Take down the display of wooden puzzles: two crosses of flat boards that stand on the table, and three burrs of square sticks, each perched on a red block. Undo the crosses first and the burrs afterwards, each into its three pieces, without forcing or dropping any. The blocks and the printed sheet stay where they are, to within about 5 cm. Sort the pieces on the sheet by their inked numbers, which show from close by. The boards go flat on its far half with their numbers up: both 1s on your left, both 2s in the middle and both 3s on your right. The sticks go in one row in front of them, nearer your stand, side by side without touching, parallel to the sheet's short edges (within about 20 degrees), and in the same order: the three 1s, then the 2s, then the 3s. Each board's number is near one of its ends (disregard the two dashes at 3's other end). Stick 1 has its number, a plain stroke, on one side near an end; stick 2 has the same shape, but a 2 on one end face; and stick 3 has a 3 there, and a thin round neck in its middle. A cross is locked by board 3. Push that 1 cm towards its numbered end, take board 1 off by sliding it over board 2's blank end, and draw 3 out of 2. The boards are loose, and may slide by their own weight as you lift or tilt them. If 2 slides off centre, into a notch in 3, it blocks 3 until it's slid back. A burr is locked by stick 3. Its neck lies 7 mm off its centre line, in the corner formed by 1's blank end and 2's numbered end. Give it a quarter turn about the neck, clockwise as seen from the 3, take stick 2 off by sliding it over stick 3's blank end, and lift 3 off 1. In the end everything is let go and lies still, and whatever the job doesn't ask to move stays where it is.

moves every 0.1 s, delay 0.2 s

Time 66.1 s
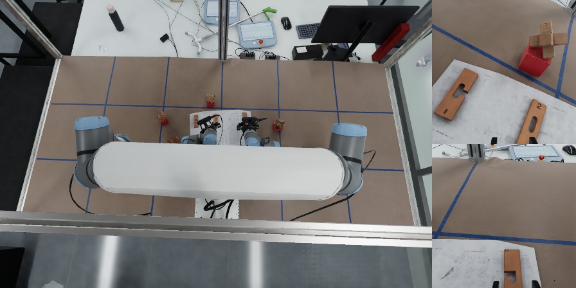C572 R551892413499569572600498503038 L494893407499579561590474535038

L502499500
hold
hold
hold
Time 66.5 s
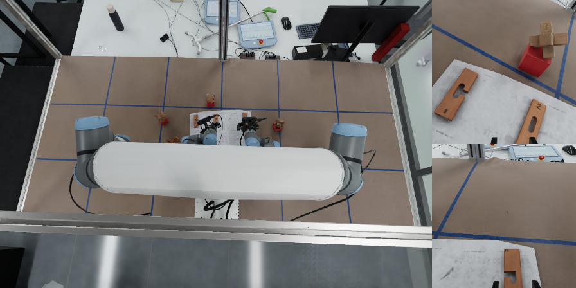C572 R551892413499569572600498503038 L494893407499579561590474535038

hold
L499500499500498499500
L497500498499495498500
L495501497499492496500
L492500495498488494500
L490500493498485493500
L487500492497481492500
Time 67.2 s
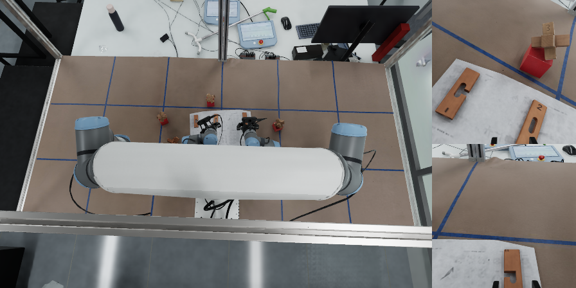C572 R551892413499569572600498503038 L494893407498579561589473538038

L484500491497478491500
L482500490497474490500
L479499489497471489500
L477499488498468488500
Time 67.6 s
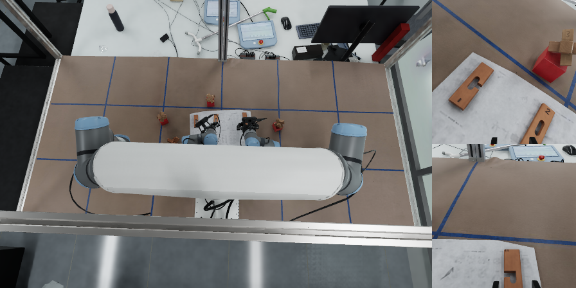C572 R551892413499569572600498503038 L492893405495581559582469549038

L475498486498466488500
L473497485499463488500
L471496484499461488500
L469495483500459488500
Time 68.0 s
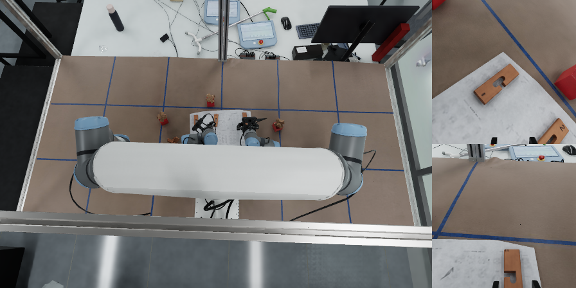C572 R551892413499569572600498503038 L487892402488583554561463570038

L468493482501458489500
L467492481503457489500
L466491480504456490500
L465490479505455491500
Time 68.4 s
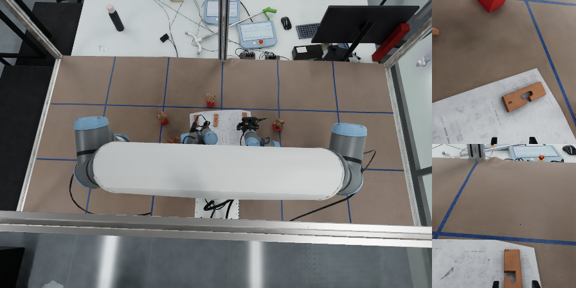C572 R552892413499569572600498503038 L481891399481585549535459584038

L464489479506455491500
L464489478507455492500
L464488478508455493500
L465487478509456494500
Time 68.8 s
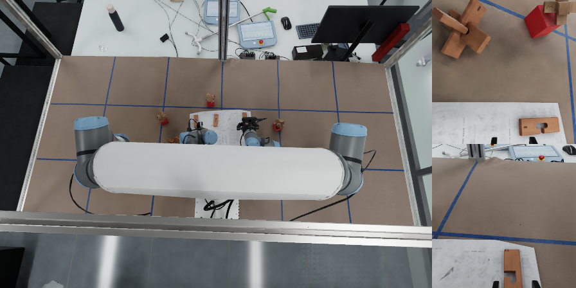C572 R552892413499569572600498503038 L473889394471586543499455589038

L466486479509457495500
L467486479510459496500
L468486480510461497500
L470486481510464498500
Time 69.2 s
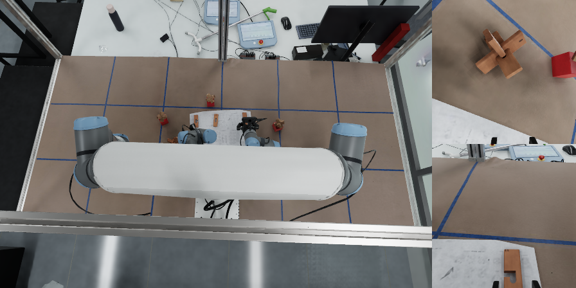C572 R551892413499569572600498503038 L464886389461585535460450577038

L472487482510466498500
L474487483510469499500
L476488485509472499500
L479489486508476500500
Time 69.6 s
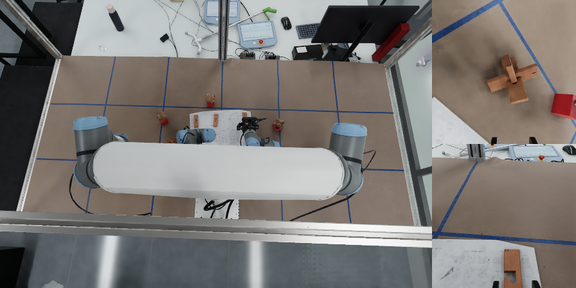C572 R551892413499569572600498503038 L457882384453584528438446557038

L482491488507480500500
L486493491505484500500
L489495493504488500500
L493497496502492500500
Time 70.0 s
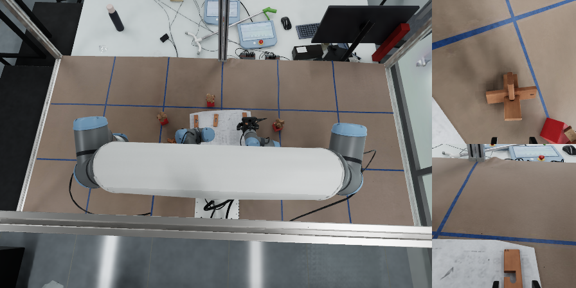C572 R551892413499569572600498503038 L452880381449582524427443539038

L495498498501496500500
L496499499
L497499500
L498500500
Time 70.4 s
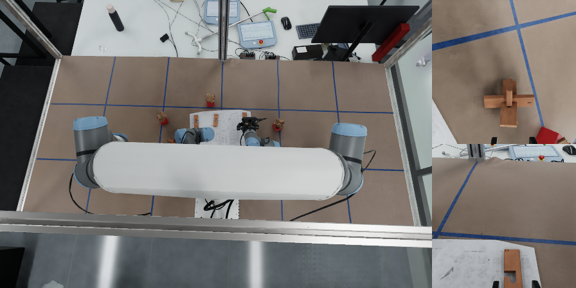C572 R551892413499569572600498503038 L450879380447582522425443532038

hold
hold
hold
hold
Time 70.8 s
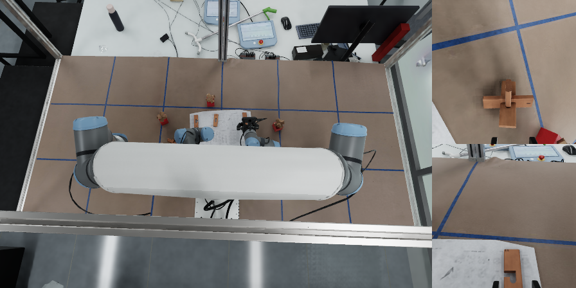C572 R552892413499569572600498503038 L450879380447582522424443532038

hold
L497505501
L494510502498500501500
L492515503497500501500
L490519504496500501500
L490519504496500501500
L490520505496500501500
L490520506496501501500
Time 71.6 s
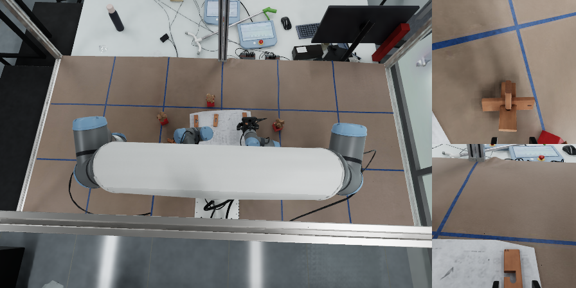C572 R551892413499569572600498503038 L448881381446582520425443533038

L490521506496501501500
L490521507496501501500
L490520506496501501500
L489520506497500501500
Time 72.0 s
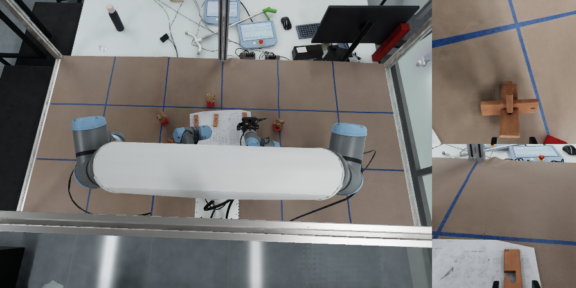C572 R551892413499569572600498503038 L446885382446582518425443535038

L488520505
L487520504
L490516503
L492513502
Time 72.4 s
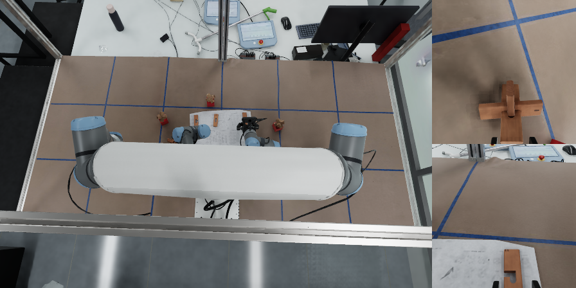C572 R552892413499569572600498503038 L443891383445582516426444537038

L493511502
L495508501
L496506501
L498504501
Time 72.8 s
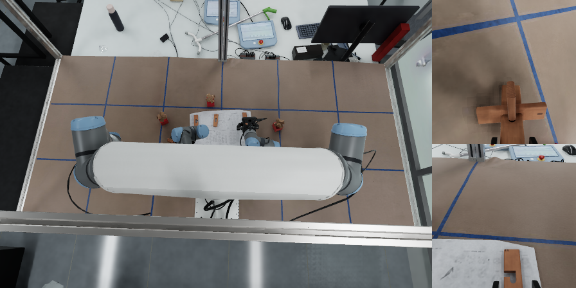C572 R552892413499569572600498503038 L441894384445582515426444537038

L499503501
L499502500500500500462
L500501500500500500462
L500501500500500500462
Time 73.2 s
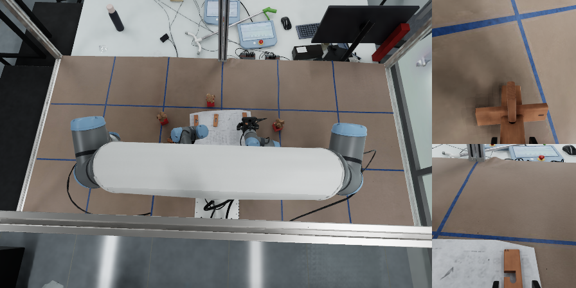C572 R552892413499569572600498503038 L440895384445582515426444537038

hold
L500500500500500500472
L500500500500500500472
L500499500500500500472
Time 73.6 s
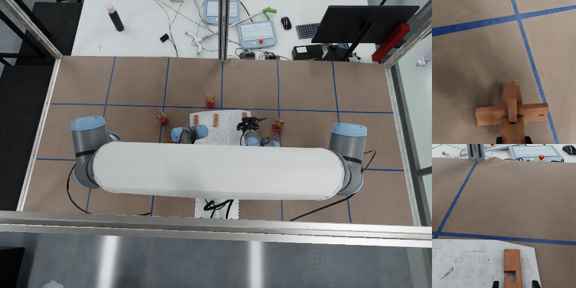C572 R552892413499569572600498503038 L440895384445582515426444537027

L500497500
L500494500
L500492500
L501487500
L501484500
L501475500
L502467500
L502449500
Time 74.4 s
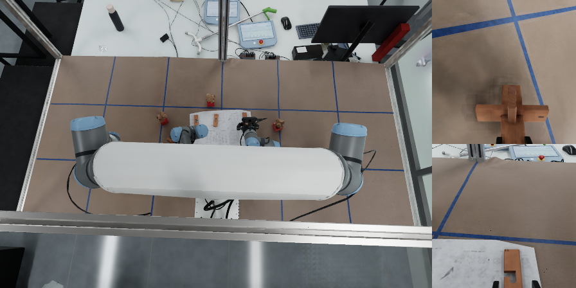C572 R552892413499569572600498503038 L440893384445582515426443537027

L502433500
L502443500
L501457500
L501474500
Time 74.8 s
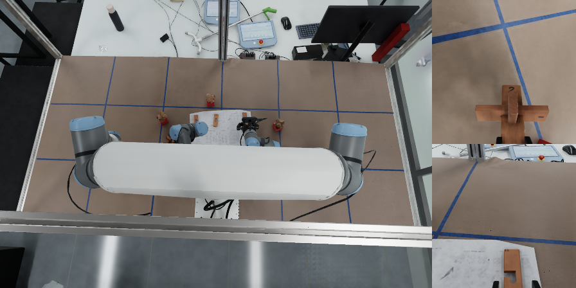C572 R552892413499569572600498503038 L440883384445582515426443537027

L501486500
L501493500
L502496500
L502498500
